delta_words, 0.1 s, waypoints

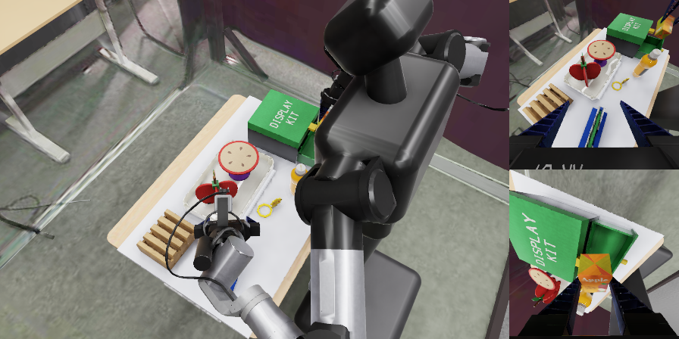R 251 1025 873, -32 94 -9, 94 30 -19, 49. L -72 971 475, -4 64 77, 100 0 5, 103. Camera 1182, 0 84 55, 100 0 0

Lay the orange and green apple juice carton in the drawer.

R right 6 down 14 away 6 tipnear 1 cw 2 close 41 L away 1
